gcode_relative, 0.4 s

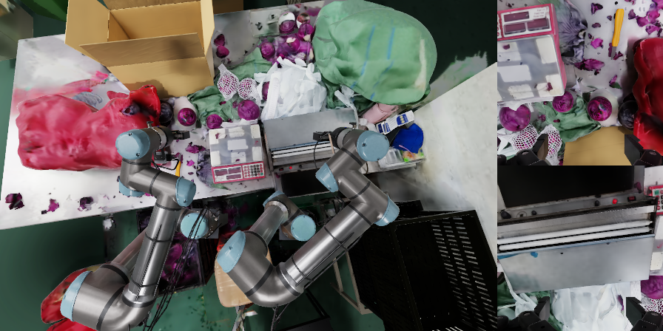R 380 -312 427, 46 2 -89, -4 100 0, 88. L 377 308 419, 46 0 -89, -1 100 -1, 88. Camera 72 -4 1198, 22 1 -98, 2 -100 -1

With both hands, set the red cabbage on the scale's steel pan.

T1 G91 G1 X95.0 Y37.9 Z13.7 A-2.0 B1.6 C20.8 S87.6
